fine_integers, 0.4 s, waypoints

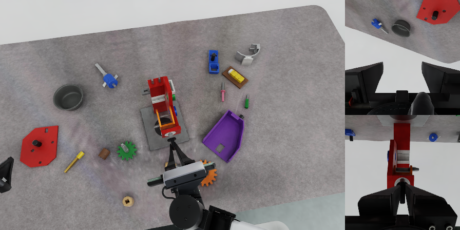R 310 -27 170, 98 10 -19, -10 99 -1, 8. L 309 364 250, 79 -15 -60, -9 94 -34, 62. Camera 162 1 748, 38 -6 -92, -16 -99 0
31009,-2744,16964,-965,17563,631,791,30901,36443,24983,-2891,22182,-3448,6176

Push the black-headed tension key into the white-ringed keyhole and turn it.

31403,-2673,17070,-956,17592,771,0,30865,36404,24975,-2926,22179,-3457,6268
